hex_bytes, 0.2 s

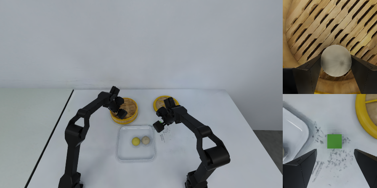R 134 760 442, -22 93 29, 80 0 60, 65. L -181 787 546, 17 96 20, 76 0 -65, 45. Camera 836, -1 73 68, 100 1 0

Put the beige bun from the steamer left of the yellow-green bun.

80080080080080080040680087C6CD7DC80D82D764
